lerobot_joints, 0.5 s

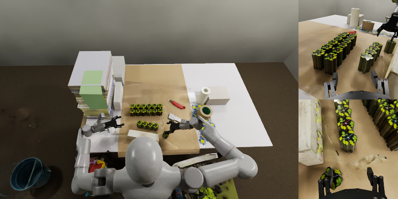R joints -89 103 76 -111 58 24 41, 393 -155 85, 20 68 -70, 96 -29 0, 71. L joints -9 43 3 -86 -40 15 -69, 447 211 102, 39 -91 -14, -90 -41 15, 71. Camera -98 -3 1229, 55 -1 -83, -1 -100 0
{"right_j1.pos": -88.7, "right_j2.pos": 103.3, "right_j3.pos": 76.4, "right_j4.pos": -111.3, "right_j5.pos": 58.5, "right_j6.pos": 23.7, "right_j7.pos": 40.6, "right_grip.pos": 100, "left_j1.pos": -9.1, "left_j2.pos": 43.2, "left_j3.pos": 3.4, "left_j4.pos": -86.1, "left_j5.pos": -39.6, "left_j6.pos": 14.6, "left_j7.pos": -69.3, "left_grip.pos": 100}

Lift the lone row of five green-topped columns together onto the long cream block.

{"right_j1.pos": -88.7, "right_j2.pos": 103.3, "right_j3.pos": 76.4, "right_j4.pos": -111.3, "right_j5.pos": 58.5, "right_j6.pos": 23.7, "right_j7.pos": 40.6, "right_grip.pos": 100, "left_j1.pos": -25.7, "left_j2.pos": 42.1, "left_j3.pos": 25.2, "left_j4.pos": -78.5, "left_j5.pos": -35.7, "left_j6.pos": 6.9, "left_j7.pos": -70.8, "left_grip.pos": 100}
